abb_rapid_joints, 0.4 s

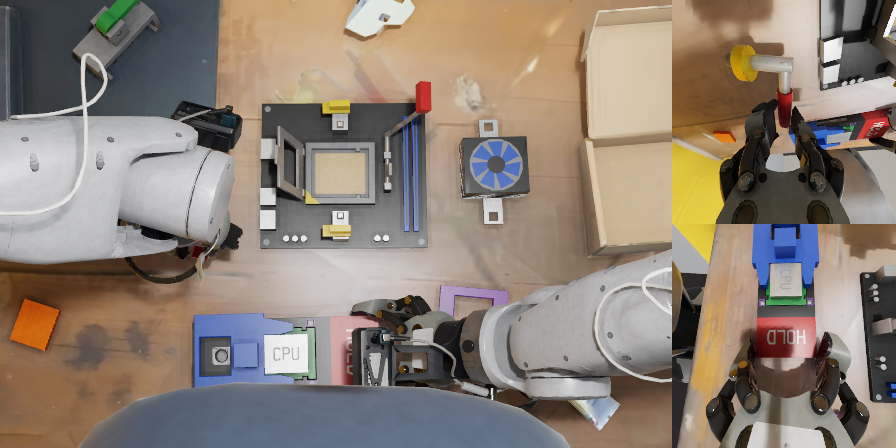R joints 7 -74 -76 -102 -20 8 -30, 220 -34 19, -7 77 -64, 100 9 0, 87. L joints -6 -61 37 -98 -40 43 -32, 332 147 52, -3 2 -100, -19 -98 -1, 16. Camera 197 -6 1036, 16 1 -99, 6 -100 0
T_ROB_R: MoveAbsJ [6.8,-74.1,-76.1,-102.4,-20.3,8.3,-30.4], vmax, fine, tool0;
T_ROB_R: g_MoveTo 87.5;
T_ROB_L: MoveAbsJ [-5.7,-60.9,37.1,-98.4,-39.7,43.2,-32.0], vmax, fine, tool0;
T_ROB_L: g_MoveTo 16.5;

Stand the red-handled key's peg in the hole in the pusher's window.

T_ROB_R: g_MoveTo 47.0;
T_ROB_L: MoveAbsJ [-1.5,-29.8,38.5,-119.0,-38.7,17.1,-17.9], vmax, fine, tool0;
T_ROB_L: g_MoveTo 0.0;
